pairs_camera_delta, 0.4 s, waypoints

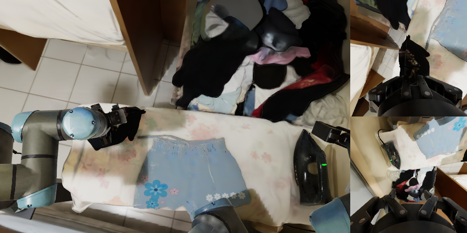R 362 33 575, 13 -20 97, -96 -28 7, 88. L -239 28 892, -7 5 100, 30 95 -2, 19. Camera 984, 0 -27 -96

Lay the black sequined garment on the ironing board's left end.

L: position x=-18 y=+33 z=+19 rotation rx=-0.1 ry=+0.1 rz=-0.1 grip=-19
